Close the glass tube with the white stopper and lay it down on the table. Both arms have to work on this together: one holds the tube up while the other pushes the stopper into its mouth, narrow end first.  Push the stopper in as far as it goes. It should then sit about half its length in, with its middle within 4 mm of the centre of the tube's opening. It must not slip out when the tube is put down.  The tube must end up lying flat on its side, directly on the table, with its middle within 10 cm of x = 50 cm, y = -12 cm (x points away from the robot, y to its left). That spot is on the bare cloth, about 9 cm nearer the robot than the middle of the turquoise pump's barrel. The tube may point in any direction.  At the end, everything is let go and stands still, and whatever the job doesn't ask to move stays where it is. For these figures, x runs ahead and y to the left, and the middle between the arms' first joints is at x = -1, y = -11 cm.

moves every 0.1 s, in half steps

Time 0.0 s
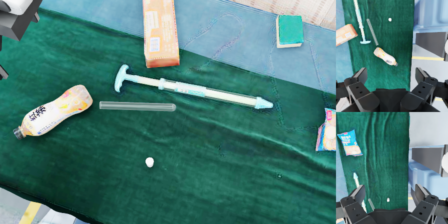C568 R567628282499600500464500407085e525543172 L449624327499600504464504407085e408544213

R480520509500500500466 L507522508500498500466
R460538520500500500466 L515542518500496500466
R432568535500498500469 L526576533498494501469
R422580542500498500479 L533590539498492501478
R412592546500500500489 L536600542499490498486
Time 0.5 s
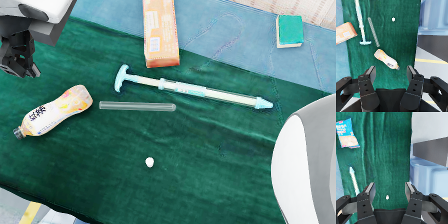C568 R553642288499600500465500406051e527540179 L454639333499600503469503405054e413539226

R411594548 L536600542499490498495
R409598549 L534602543500490500500
R411598548500498500500 L534604543500490500500
R412600546 L534604543500490500500
R413598548 L529604541498490501500
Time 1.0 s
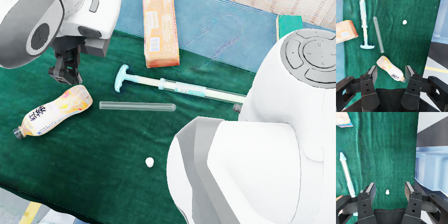C568 R530667299499600500466499406051e531536205 L462666343499600502478502402051e424536254

R415600547500498500500 L530604543498490501500
R417602546 L531606540500490500500
R420606545 L528606537500492500500
R422608544 L527606535500492500500
R426612543501498497500 L527608535500490500500
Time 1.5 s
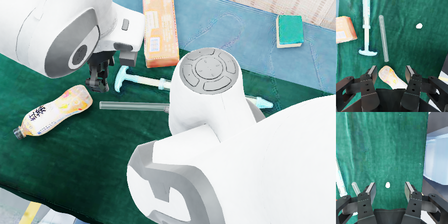C568 R508695310499600499467499406051e534545241 L469694352499600501486501401051e435546284

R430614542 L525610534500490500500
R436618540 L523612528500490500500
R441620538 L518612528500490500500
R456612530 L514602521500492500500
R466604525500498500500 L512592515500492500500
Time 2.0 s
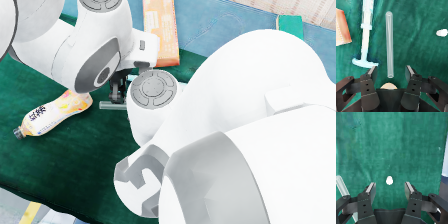C568 R493724317500600499468499405051e525566267 L474722358499600500495500400051e445564305

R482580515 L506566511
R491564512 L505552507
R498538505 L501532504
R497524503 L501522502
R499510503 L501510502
